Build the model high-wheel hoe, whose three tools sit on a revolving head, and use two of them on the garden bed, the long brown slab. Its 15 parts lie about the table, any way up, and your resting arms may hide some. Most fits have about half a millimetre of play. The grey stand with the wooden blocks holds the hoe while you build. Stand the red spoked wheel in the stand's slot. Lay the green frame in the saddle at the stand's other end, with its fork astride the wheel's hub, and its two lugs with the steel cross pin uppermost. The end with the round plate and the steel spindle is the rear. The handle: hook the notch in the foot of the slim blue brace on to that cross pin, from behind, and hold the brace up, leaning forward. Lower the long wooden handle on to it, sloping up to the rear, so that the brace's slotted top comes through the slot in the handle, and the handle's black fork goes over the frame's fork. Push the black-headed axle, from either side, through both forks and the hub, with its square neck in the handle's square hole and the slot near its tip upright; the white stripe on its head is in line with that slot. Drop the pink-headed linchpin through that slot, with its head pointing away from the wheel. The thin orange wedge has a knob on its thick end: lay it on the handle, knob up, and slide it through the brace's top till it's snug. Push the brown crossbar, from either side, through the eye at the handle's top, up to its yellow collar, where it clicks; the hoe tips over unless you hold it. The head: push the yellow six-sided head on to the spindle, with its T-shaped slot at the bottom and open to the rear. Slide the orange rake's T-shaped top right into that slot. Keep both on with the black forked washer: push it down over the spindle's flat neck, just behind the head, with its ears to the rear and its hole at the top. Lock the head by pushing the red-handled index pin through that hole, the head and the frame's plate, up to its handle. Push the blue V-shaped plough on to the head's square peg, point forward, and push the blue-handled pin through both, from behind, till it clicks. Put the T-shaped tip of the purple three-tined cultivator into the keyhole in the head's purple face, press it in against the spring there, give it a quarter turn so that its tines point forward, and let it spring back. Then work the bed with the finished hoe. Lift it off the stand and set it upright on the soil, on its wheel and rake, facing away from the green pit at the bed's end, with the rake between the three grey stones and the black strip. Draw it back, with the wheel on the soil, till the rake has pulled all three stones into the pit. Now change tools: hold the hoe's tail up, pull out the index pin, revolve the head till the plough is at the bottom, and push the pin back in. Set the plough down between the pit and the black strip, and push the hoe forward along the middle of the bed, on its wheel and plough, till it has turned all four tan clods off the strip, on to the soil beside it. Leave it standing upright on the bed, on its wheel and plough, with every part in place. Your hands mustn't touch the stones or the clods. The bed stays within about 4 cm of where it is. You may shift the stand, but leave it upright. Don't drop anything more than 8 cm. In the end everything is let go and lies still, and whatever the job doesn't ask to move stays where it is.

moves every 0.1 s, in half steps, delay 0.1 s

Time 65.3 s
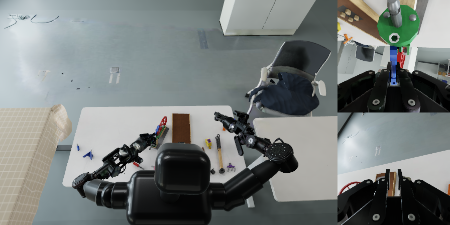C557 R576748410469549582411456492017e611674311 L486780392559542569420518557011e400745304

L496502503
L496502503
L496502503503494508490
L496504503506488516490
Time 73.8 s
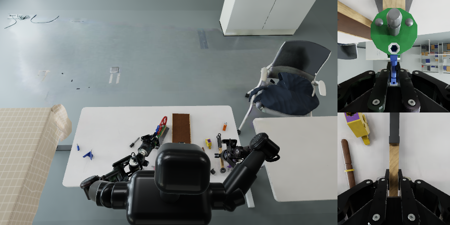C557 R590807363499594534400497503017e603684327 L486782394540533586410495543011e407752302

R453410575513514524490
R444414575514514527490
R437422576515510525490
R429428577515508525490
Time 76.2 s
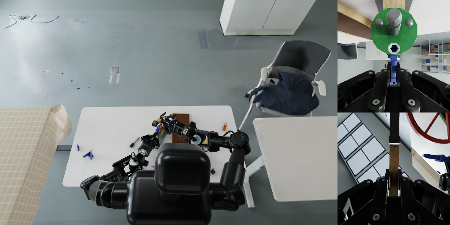C557 R489753405421520558524424560017e587707340 L486782394540533586410495543011e407752302

R479528479488506512490
R483528472
R488518479
R495506491
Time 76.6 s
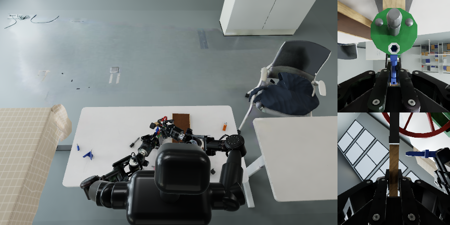C557 R485760401422519560535433566017e585714340 L486782394540533586410495543011e407752302

hold
hold
R497498501497506507490
R498496504493514514490
R497498501490518515490
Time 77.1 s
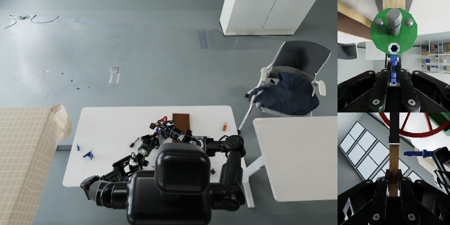C557 R485760401424517563539435565017e585716339 L486782394540533586410495543011e407752302

R497498501490518515490
R497498501489510513490e506532487
R499498502487502509490e513524486
R504498502491498509490
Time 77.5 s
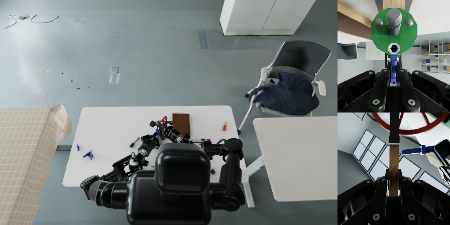C557 R485759402429515568551444566017e584721338 L486782394540533586410495543011e407752302

R503498499501494507490
R503500499497490501490
R500500500492486494490
R498492504494484495490
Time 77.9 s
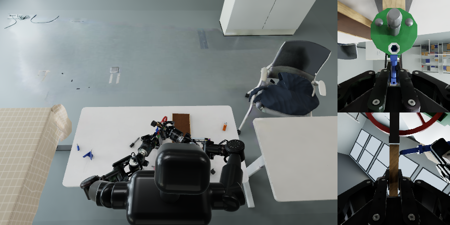C557 R486760401424516563548448571017e586721337 L486782394540533586410495543011e407752302

R500490504494484495490
R498492504498492495490
R495492502503500495490
R495500497
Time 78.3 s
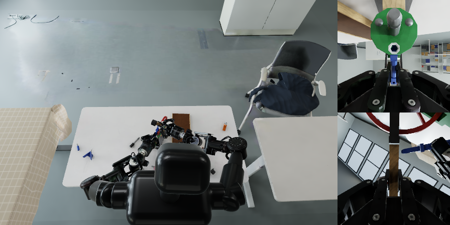C557 R485759402421522557541449576017e587717338 L486782394540533586410495543011e407752302

R496504498503500499490
R497508501
R498510499503500499490
R502504496504498502490
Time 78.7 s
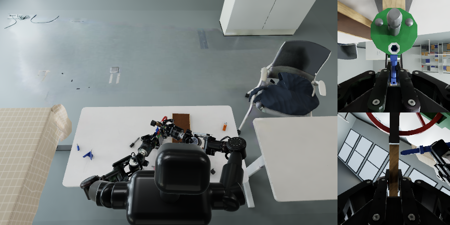C557 R485760402421522558540447575017e587718338 L486782394540533586410495543011e407752302

R504500491505494504490
R502498492504496502490
R497496492504500497490
R494498495
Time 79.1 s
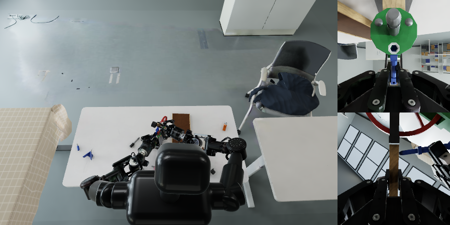C557 R485760401420519557539445574017e587718337 L486782394540533586410495543011e407752302

R494502499502502496490
R495506497504502495490
R495504493506500496490
R495504493
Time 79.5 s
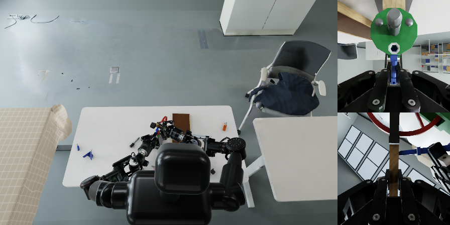C557 R485761400421520559539442572017e587718338 L486782394540533586410495543011e407752302

R493504492505498498490
R496504494
R497502496
hold
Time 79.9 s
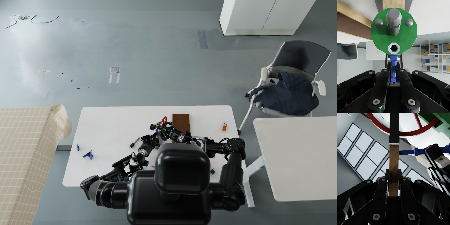C557 R484762399421519559537440570017e586719338 L486782394540533586410495543011e407752302

hold
R497502496503500499490
R495506491505500498490
R493510488506500496490
R493510488507500495490
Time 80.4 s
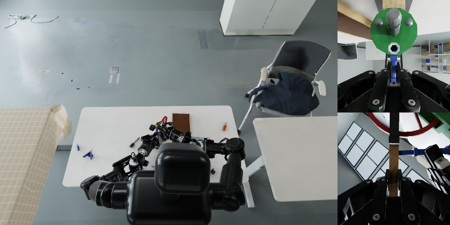C557 R484762398422518559537437568017e586720338 L486782394540533586410495543011e407752302

R494510486509500495490
R492512485506500496490
R494508488
R494506490e504520491
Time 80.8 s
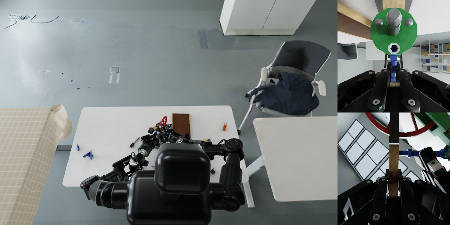C557 R483764396423518561535432565017e585721338 L486782394540533586410495543011e407752302

R494508488e503524488
R494510486
R493510488
R493508488
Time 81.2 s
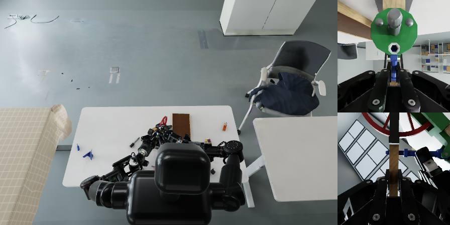C557 R482765395423517561536432564017e585724336 L486782394540533586410495543011e407752302

R496502494
R497500496
R497500496
R497500496
R497500496
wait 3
L500500500499500502514
L500500500499500502509
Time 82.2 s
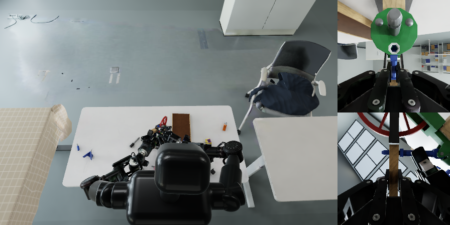C557 R481766394423518561535432565017e585725336 L486782394540533586410495543011e407752302

L500500500500502500506
R503502504
R503502504
R503502504
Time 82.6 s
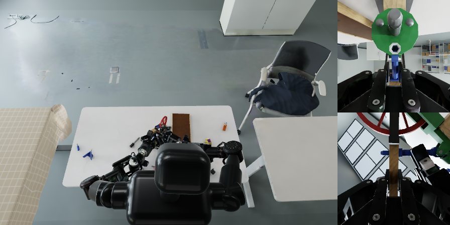C557 R481766393422517560535432565017e585725336 L486782393540533585410495544019e407751302

hold
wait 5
L487492476500500500516
L477482451500500500516
L453478451486502511509
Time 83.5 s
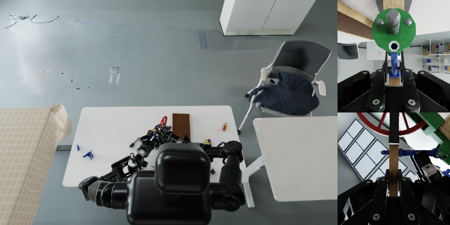C557 R481766394422518561535432565017e585725336 L484781390540533585410495544029e404750301

L437478461471504519500e450460474
L419482488460508527500e454448507
L413502500449510531500
L406512515452510535500
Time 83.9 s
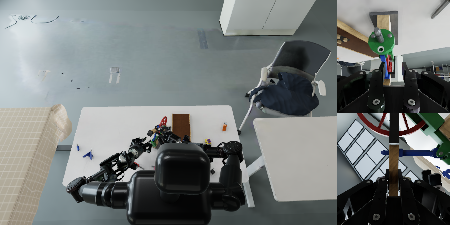C557 R481766394422518561535432565017e585725336 L471781382537561570414495550034e395740300

L406530515451510536500e463338609
L401552516452512539500e493326612
L395564520452510539500e533346607
L405566521458508535500e558386597
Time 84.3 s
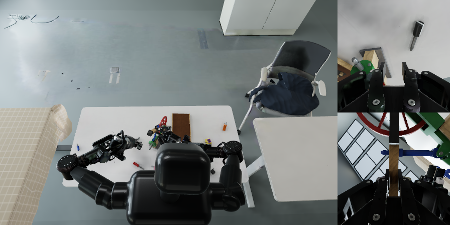C557 R481766394422518561535432565017e585725336 L455792381525589538420497560034e392715319

L417564520465508532500e576420590
L446548516476506522500e564460564
L472534513487504514500
L490520502493504505500
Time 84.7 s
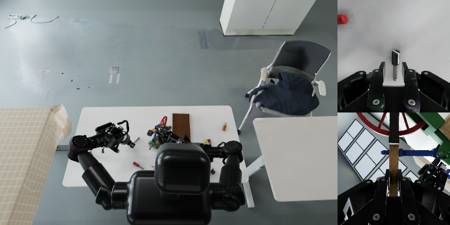C557 R481766394422518561535432565017e585725336 L441804384510598516423498564034e402701334

L498508499
hold
hold
L499502497
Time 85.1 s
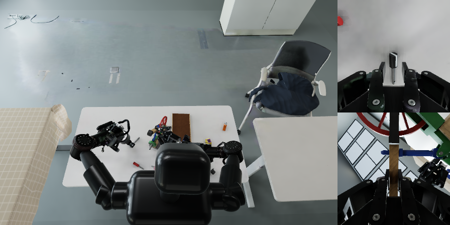C557 R481766394422518561535432565017e585725336 L440805384509599514423498564034e404702336

L499502497
hold
hold
Le517478511
Le531462519
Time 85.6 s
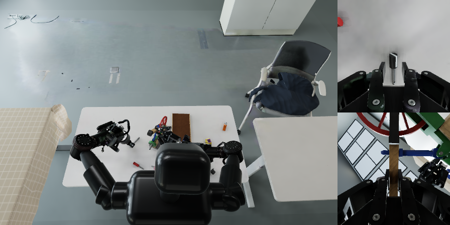C557 R481766394422518561535432565017e585725336 L440806383509599513424498564034e405701336

L500496504
L500496504
hold
hold
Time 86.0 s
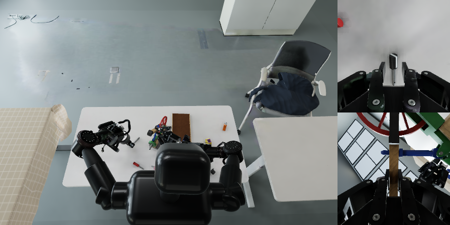C557 R481766394422518561535432565017e585725336 L440806384509599513424498565034e408697338

hold
L504516502
L505528504
L503532499
L501518498e523496513
L501516498e526490515
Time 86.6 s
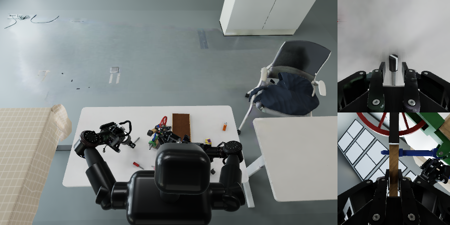C557 R481766394422518561535432565017e585725336 L440810384509599514424498564034e410700340

L499512506
L501514503
L502516501
L503516499
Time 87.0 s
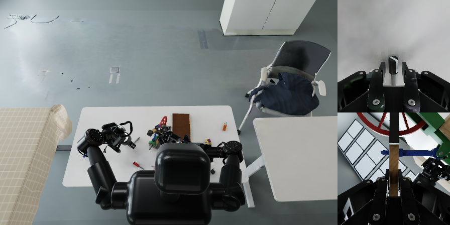C557 R481766394422518561535432565017e585725336 L441813385509599514424498565034e414699342

L502514501e518500509
L502512501e520496510
L499504502
hold
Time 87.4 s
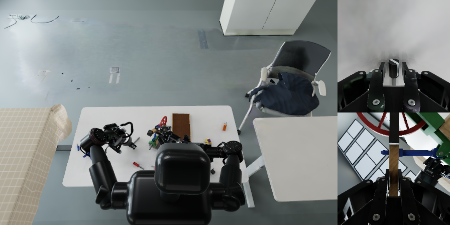C557 R481766394422518561535432565017e585725336 L441816385509599513424498565034e416700343

hold
hold
L500500500500500500466
L500500500500500500466
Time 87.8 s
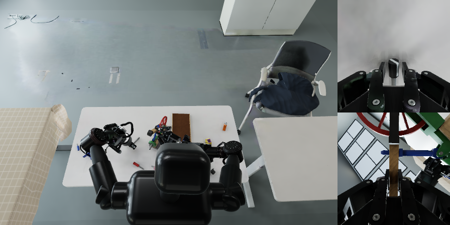C557 R481766394422518561535432565017e585725336 L441815385509599514424498565027e416700343

L500500500500500500480
L500500500500500500482
L500500500500500500482
L500500500500500500482
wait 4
L500472500
L500446500
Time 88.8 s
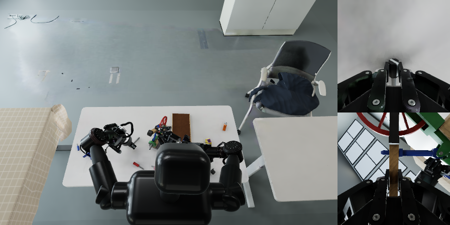C557 R481766394422518561535432565017e585725336 L441815385509599513424498565019e416699343

L509446527515518501490
L521460548527536504490
L531474555531546504490e520482505
L535482561534552503490e522492509
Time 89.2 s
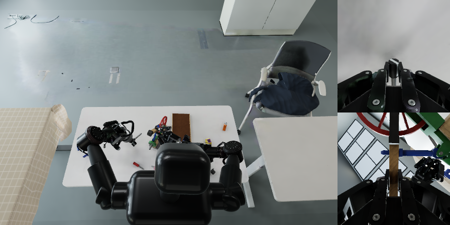C557 R481766394422518561535432565017e585725336 L444805391511596524437488577019e416693342

L537484560533556505490
L537484562535554506490
L537484562535554506490
L535486561535554506490
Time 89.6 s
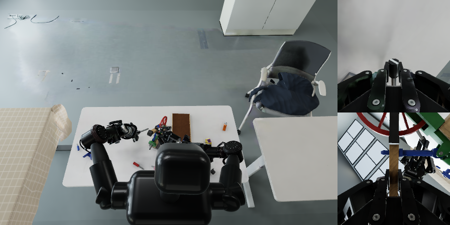C557 R481766394422518561535432565017e585725336 L453802405522588542473464589019e420693344

L534486563535554506490
L534488563533552505490
L534488563534552503490
L534488563536552504490
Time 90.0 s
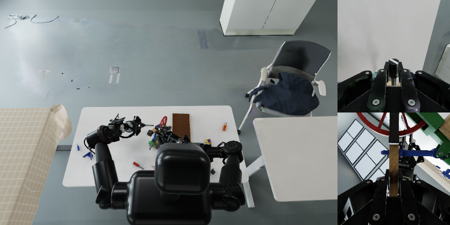C557 R481766394422518561535432565017e585725336 L461798418539576551510441580019e424699346

L527492549529542505490
L526494537522532504490
L530498512513516502490
L534502490
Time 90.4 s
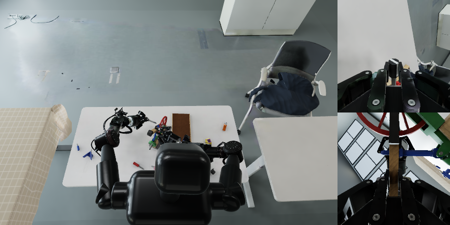C557 R481766394422518561535432565017e585725336 L467796427552568552532428561019e429709347

L524502487
L508498497
hold
hold
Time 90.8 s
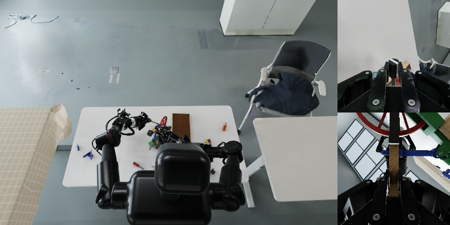C557 R481766394422518561535432565017e585725336 L470796426553567552533427561019e430708347

L496500503
L495502502501498503490
L496502500
hold
L502498501
L505500498
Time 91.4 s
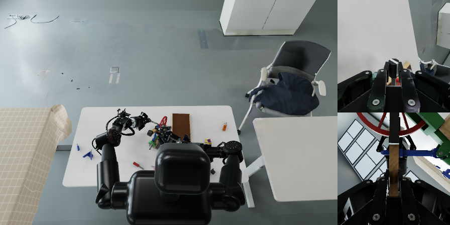C557 R481766394422518561535432565017e585725336 L470796425552568552533428561019e430708348

L506500496
L506500496
L508498497
L508500497
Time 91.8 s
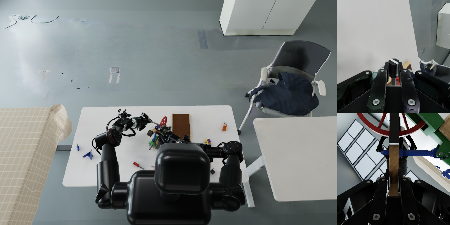C557 R481766394422518561535432565017e585725336 L471796425551568553533428561019e430707348

L508500497
L508500497
L509500495
L509500495
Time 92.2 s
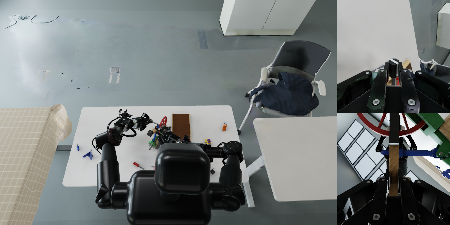C557 R481766394422518561535432565017e585725336 L473796424551568553533428561019e431706348

L509500495
L508498497
L505500498
hold
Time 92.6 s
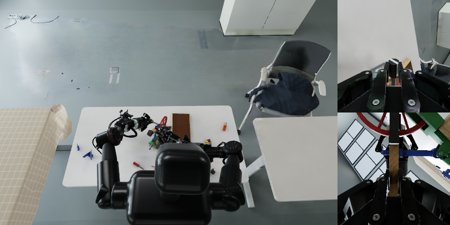C557 R481766394422518561535432565017e585725336 L474796423551568552533428561019e431705348

hold
hold
hold
L503500499514500494490
L504498500528500487490
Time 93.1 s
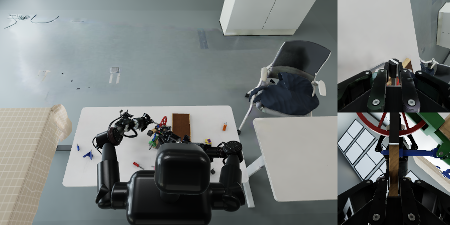C557 R481766394422518561535432565017e585725336 L475796423552566554533426559019e431705348

L503502495502500496490
L503504495475498510490
L505498498468500516490
L508498497468502516490
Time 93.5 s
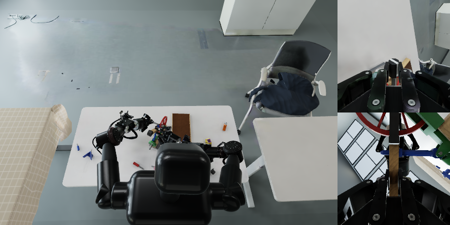C557 R481766394422518561535432565017e585725336 L475797423551569552533429562019e431705348

L510496498496502503490
L512496499526502488490
L505500494530500484490
L505500494530500484490
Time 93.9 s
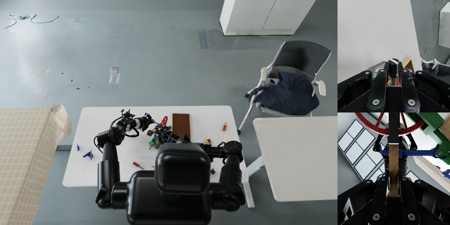C557 R481766394422518561535432565017e585725336 L476796423551567554534426559019e433705348

L506502492502500496490
L501504494473498509490
L505498498468502516490
L508498497468502516490
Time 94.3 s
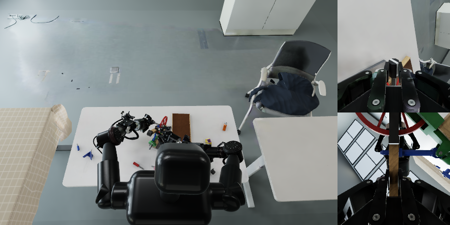C557 R481766394422518560535433565017e585725336 L477797422551569552533429562019e432704348

L511498496496502503490
L511498496526502488490
L506500492531500482490
L501500494530498484490
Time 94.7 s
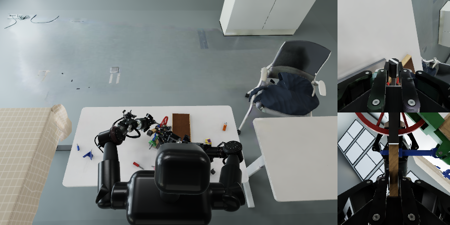C557 R481766394422518561535432565017e585725336 L479796422552566554534426559019e434704348

L503502495502498496490
L503504493472500511490
L506498496467502517490
L509498495468502516490
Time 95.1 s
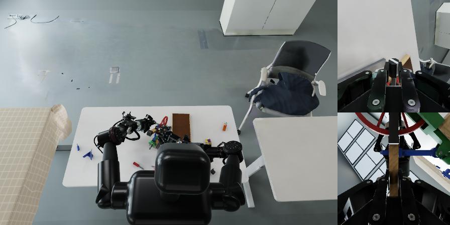C557 R481766394422518561535432565017e585725336 L479796421550569552533429562019e434704348

L511500496496502500490
L512498497524502487490
L503502495516500490490
L495502496
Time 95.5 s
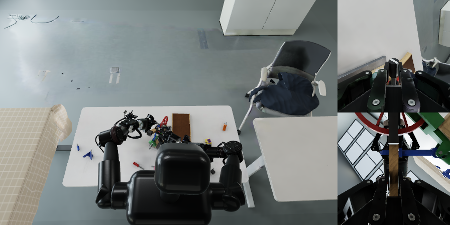C557 R481766394422518561535432565017e585725336 L481796421551568552534428561019e435703349

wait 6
R503500504
R505500504502504501490
R505500504
R503500504
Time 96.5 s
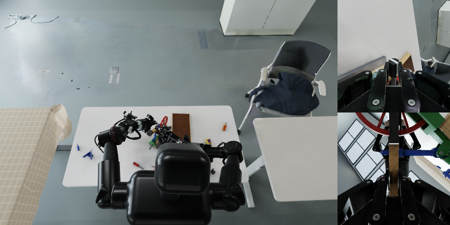C557 R481766394423517561536432564017e584725336 L481796421552568552533428561019e434703348

R503500504
R503500504
R503500504
R503500504
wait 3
L503500499516504499490
L505498498532508498490
L505502494503500499490
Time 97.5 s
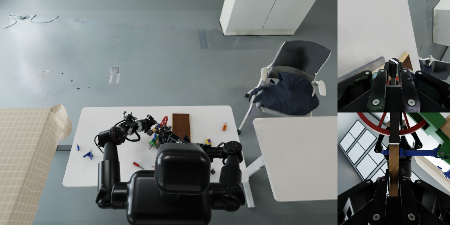C557 R481766394423517562537432564017e584725336 L481796421553562557534422553019e434703348

L506506492470492501490
L507502495464492505490
L512500494465494503490
L514498498496502500490
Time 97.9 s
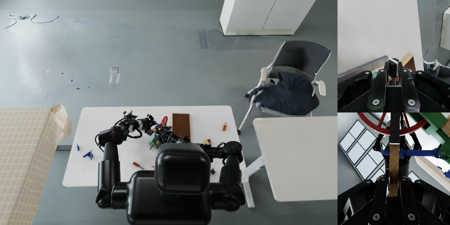C557 R481766394423517562537432564017e584725336 L480797420549573548532433567019e435702349

L518496500527508495490
L514498494534510494490
L511500492533512496490
L511502490503502499490
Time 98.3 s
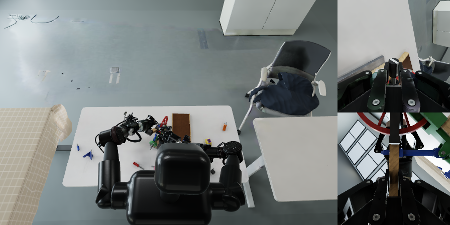C557 R482766394423517562537432564017e584725336 L482796421553563558534422553019e435703349

L512506488470494501490
L516502490463494502490e503492499
L518500491466494501490
L520498492495500497490
